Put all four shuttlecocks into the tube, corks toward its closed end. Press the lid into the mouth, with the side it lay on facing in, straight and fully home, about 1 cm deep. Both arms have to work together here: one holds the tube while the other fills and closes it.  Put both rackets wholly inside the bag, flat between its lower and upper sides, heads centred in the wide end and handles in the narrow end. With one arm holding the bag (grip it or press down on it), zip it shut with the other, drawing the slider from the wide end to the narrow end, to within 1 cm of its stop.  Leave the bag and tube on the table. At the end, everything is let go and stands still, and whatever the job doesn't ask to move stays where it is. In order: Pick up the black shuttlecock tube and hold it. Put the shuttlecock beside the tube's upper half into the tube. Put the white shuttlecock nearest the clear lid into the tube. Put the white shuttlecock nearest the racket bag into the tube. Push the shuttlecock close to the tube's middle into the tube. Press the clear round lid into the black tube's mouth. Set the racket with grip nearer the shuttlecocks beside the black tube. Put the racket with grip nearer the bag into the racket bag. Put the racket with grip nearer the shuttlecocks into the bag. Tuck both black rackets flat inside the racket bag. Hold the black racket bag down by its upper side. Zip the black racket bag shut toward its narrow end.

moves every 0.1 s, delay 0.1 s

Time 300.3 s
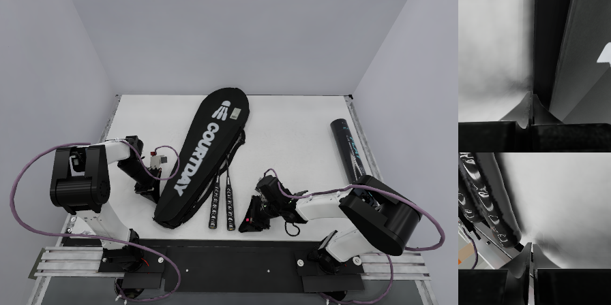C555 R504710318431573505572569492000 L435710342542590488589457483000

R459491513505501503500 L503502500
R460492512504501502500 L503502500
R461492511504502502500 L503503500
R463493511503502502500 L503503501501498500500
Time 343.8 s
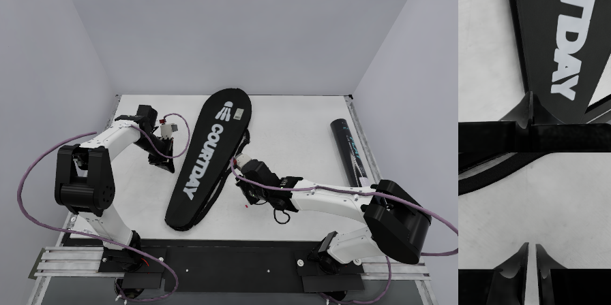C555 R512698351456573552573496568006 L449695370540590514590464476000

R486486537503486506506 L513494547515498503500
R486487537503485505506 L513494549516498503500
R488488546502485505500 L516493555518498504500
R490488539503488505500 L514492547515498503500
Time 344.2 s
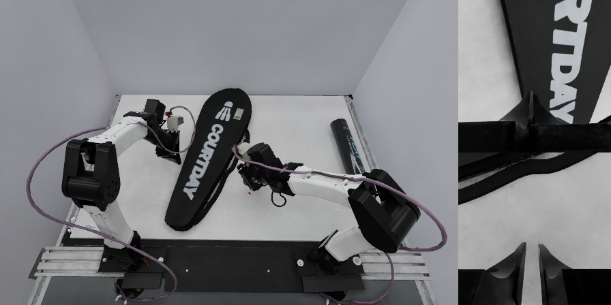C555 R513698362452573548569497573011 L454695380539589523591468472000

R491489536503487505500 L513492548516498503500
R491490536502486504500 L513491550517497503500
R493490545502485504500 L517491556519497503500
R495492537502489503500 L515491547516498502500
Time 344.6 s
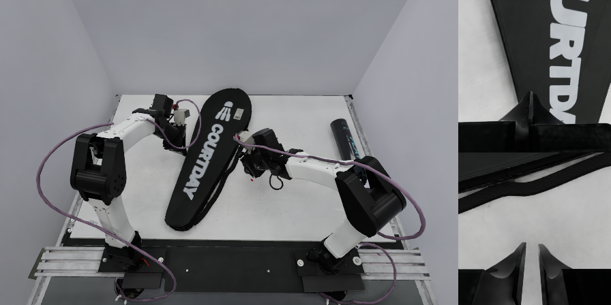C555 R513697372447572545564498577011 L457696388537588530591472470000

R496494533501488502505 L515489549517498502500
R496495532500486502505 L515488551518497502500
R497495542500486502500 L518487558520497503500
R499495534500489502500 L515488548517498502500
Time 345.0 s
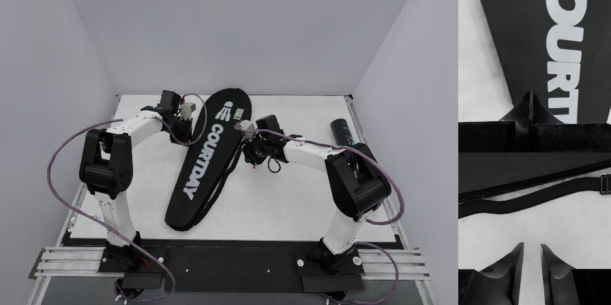C555 R515697386444572541557498582016 L463697400536584540592477467000

R500497531499488502500 L515487549517498502500
R498497530499487502500 L515486551518497502500
R498497539499486502500 L519485559520497502500
R500498530499489502500 L516486548517498501500
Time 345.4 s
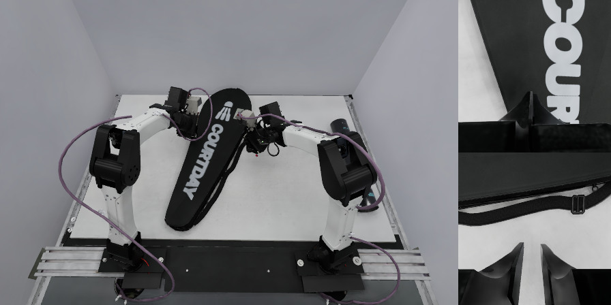C555 R517697397442572537551497586016 L467697410534581548592482465000

R501499525498489502505 L515486545517498501500
R498499519498489502505 L512484542516497501500
R497497523499489503500 L513482544517497501500
R499498521499491503500 L513482541516498501500
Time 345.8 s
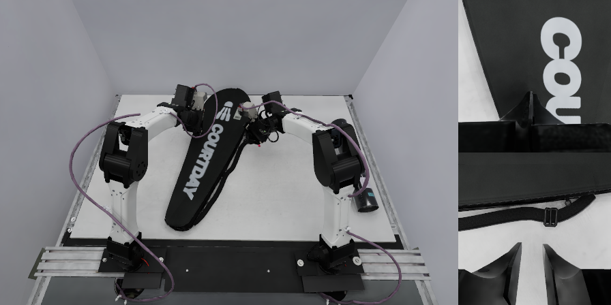C555 R518698405440573534547497588021 L471698417533577554592486464000

R499498516498492503500 L512484535514498501500
R497498511498492503500 L509483531513498501500
R496497509498493503500 L507483529512498501500
R496498507498493503500 L507483527512498500500
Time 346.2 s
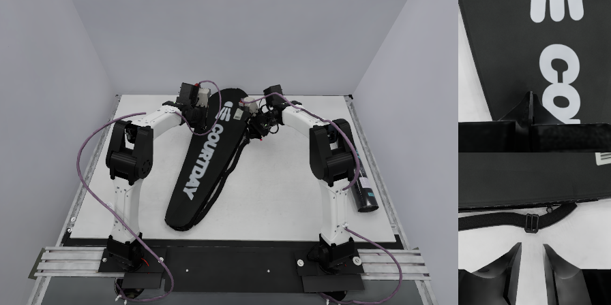C555 R519698411439573531543497590021 L473698423533574558592488463000

R497498508498494504500 L507483526512498500500
R497498508499494504500 L507484526512498500500
R497498508499495504500 L507483526512498501500
R496497507499495504500 L507483525511498500500
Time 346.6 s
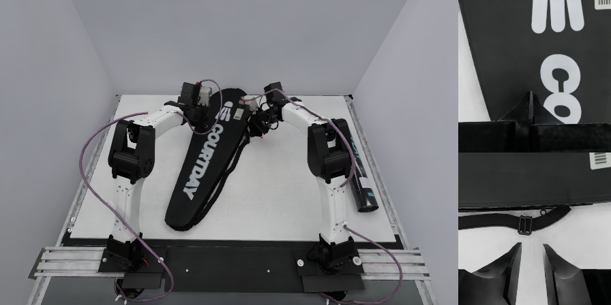C555 R520699414439574528540498592021 L475699426532573561592490463000

R495496505499496504500 L506482522510498500500
R495496503499496504500 L505482519510499500500
R495497501499496504500 L504483518509499500500
R495496501499496504500 L504483517509499500500
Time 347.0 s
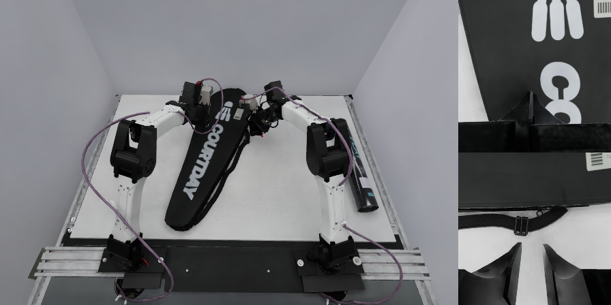C555 R520699415439574528539498592021 L475698427532572562592490463000

R495496502499497504500 L503483516509499500500
R495496502499497504500 L503485514508499500500
R496497502500498504500 L502490510506499500500
R497499500500498503500 L501494506503500501500
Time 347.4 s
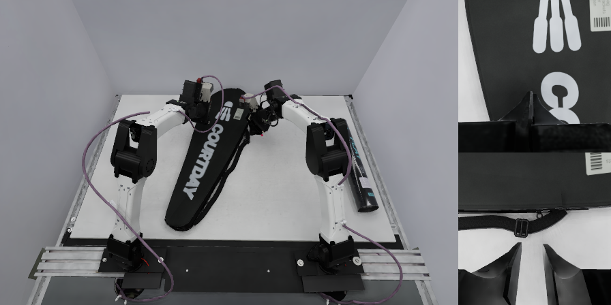C555 R519698416437573526538499593021 L476695431532567567593492464000

R498500499 L500497503
hold
L499503498
L499506496
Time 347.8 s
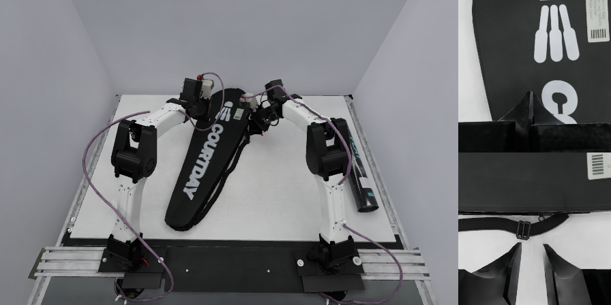C555 R519697415435571525536500593021 L476693433531566569593494463000

L499505496
L499505496
L499505497
L499505497
L499504497
L499503498
L500501498
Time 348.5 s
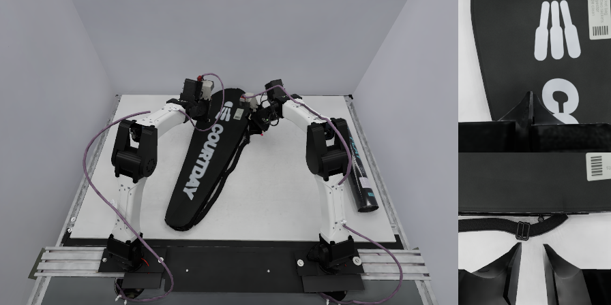C555 R519697415435571526536500593021 L476694432531567568593494463000

R501502499
R501502498
hold
hold
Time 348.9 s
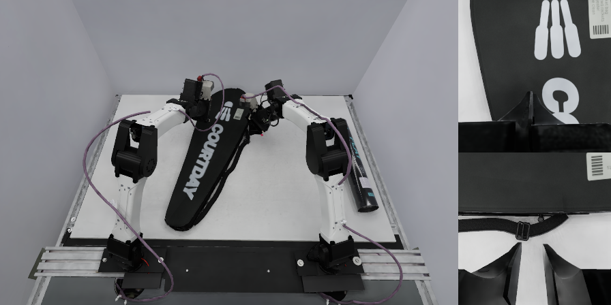C555 R519698415435571525536500593021 L476694432531567567593494463000

hold
R500498501
R500498501
R499500502 L500503499
R499503503 L500505499
R496509506 L500511500
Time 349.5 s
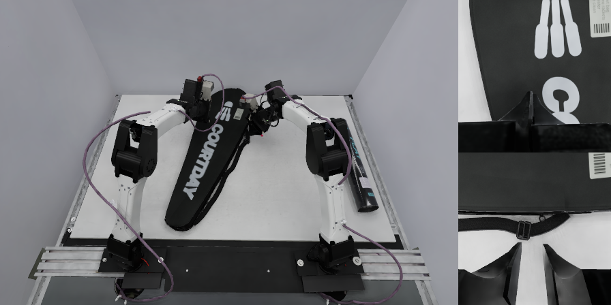C555 R519698415435571525536500593021 L476695431531568567593494463000

R494515509 L501514502
R493519511 L502515504
R492517511 L502513505503500499500
R492508513 L502511505503500498500
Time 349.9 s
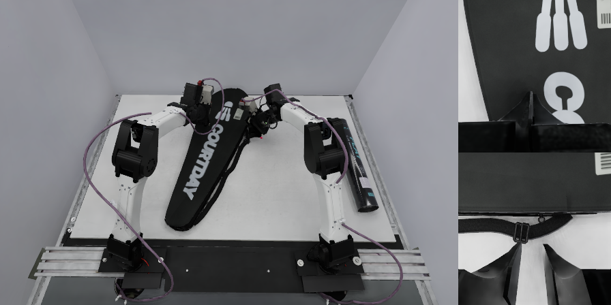C555 R519705416435573523536503593021 L475700430530569566593494463000

R492499514503501500500 L503508505503500498500
R492496514504501500500 L503506507503500498500
R493496512503501500500 L503505507503500498500
R494497508 L503507506
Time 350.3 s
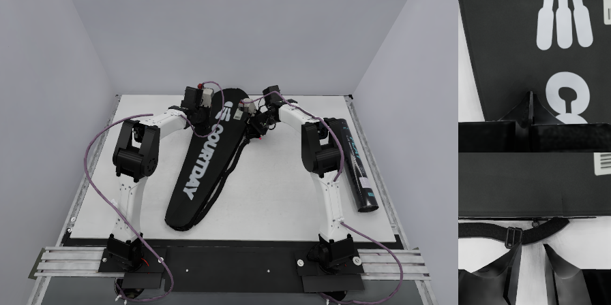C555 R518707418435572524537501593021 L476703430531568566593494463000

R494497506 L502508504
R495495506 L502506504
R494495506 L502507503
R495495504 L501509502
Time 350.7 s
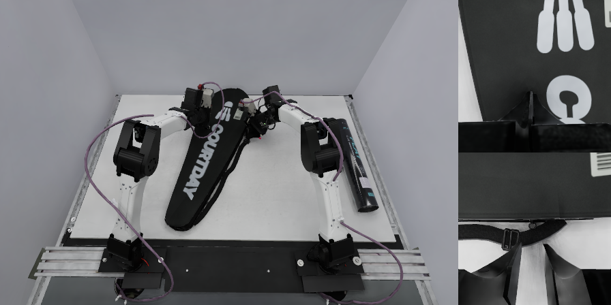C555 R518707419436572525537501593021 L476703431531567567593494463000

R496498501 L501509502
R496500499 L501509501
R497501499 L501509501
L501509500
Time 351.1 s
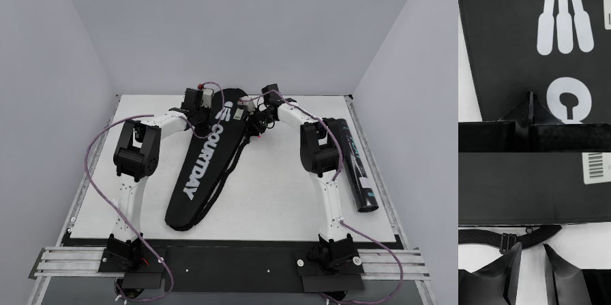C555 R517706420436572526537500593021 L476703431531566568593494463000

L501509500
L501509500
L501509499
L500509498
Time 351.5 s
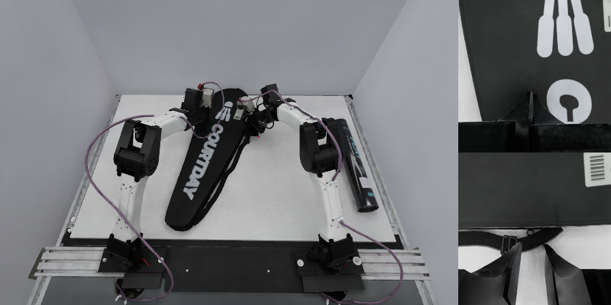C555 R517706420436572526537500593021 L476703432532565569593494463000

L500509497
L499509496
L499508496497500501500
L499508495497500501500
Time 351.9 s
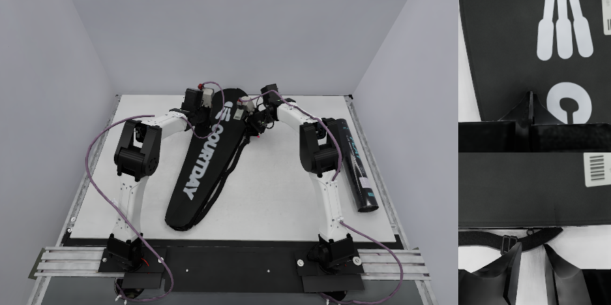C555 R517706420436572526537500593021 L476703433532564570593494463000

L499508496497500501500
R500501499 L499508496497500501500
R500502499 L499507496497500501500
R498504500 L499507496497500501500
R497506500 L499507496497500501500
R495508500 L499507496
R494508501 L499507496
R493505501 L499507496
R492504502 L499507496
